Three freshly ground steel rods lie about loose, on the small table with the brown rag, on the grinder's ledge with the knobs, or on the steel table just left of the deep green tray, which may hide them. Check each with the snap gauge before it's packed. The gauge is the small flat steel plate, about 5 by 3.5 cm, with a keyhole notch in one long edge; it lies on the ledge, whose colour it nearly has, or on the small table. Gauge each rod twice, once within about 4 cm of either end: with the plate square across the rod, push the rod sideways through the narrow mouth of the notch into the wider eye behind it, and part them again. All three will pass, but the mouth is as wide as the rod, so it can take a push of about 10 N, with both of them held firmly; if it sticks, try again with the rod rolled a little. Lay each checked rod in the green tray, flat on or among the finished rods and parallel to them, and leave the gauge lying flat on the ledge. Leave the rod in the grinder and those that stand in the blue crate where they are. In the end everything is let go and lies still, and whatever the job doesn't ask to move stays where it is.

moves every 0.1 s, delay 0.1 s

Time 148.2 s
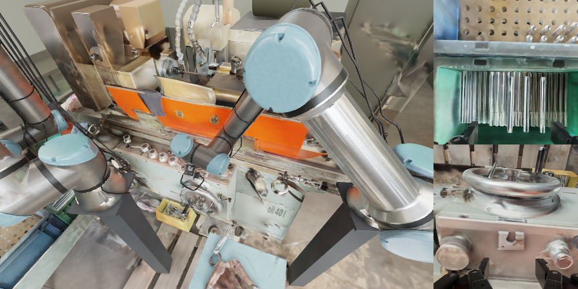C545 R478679396513590542404500529073 L312674374500600500407500536088

R497448488500500500515
R497458490
R498472493
R499482496
R499490497
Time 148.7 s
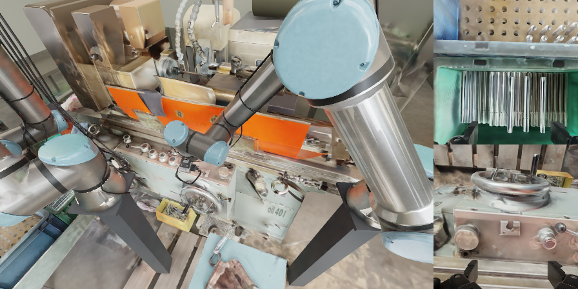C545 R478666393513590542404500529088 L312674374500600500407500536088

R500495499
R500497499
hold
hold
hold
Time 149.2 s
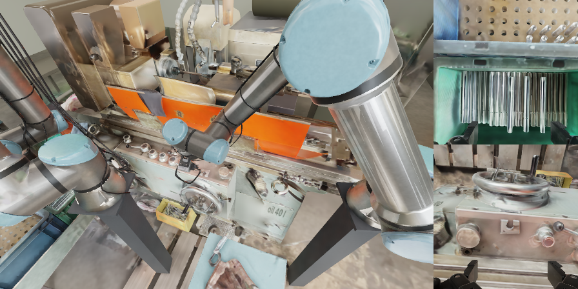C545 R478664393513590542404500529088 L312674374500600500407500536088

hold
hold
hold
hold
hold
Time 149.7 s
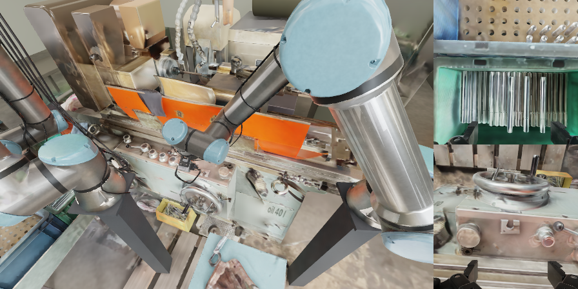C545 R478664393513590542404500529088 L312674374500600500407500536088

hold
hold
hold
hold
hold
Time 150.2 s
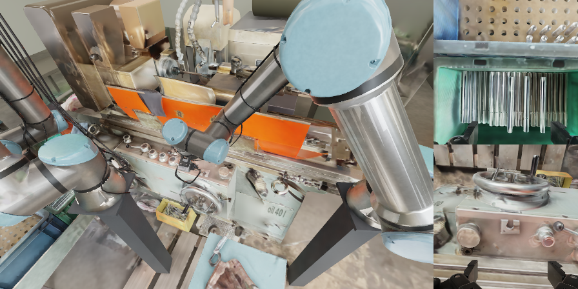C545 R478664393513590542404500529088 L312674374500600500407500536088

hold
hold
hold
hold
hold
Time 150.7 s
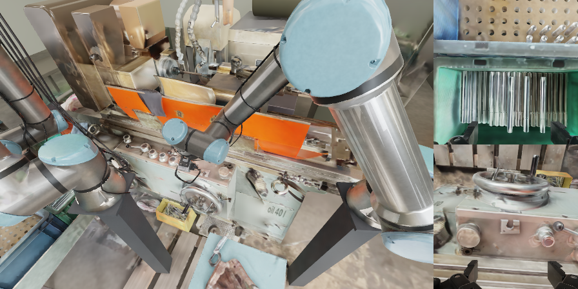C545 R478664393513590543404500529088 L312674374500600500407500536088

done
